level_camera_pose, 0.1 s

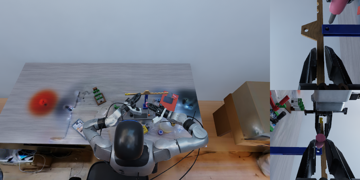R 62 834 370, -88 1 48, -1 -100 0, 14. L 11 820 432, 69 0 72, 0 100 0, 13. Camera 1049, -2 87 50, 100 2 0
R515708343412501548499400500014 L503705358569500572500600500013

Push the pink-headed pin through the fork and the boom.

R515708343412501548499400500000 L503707358569500572500600500000
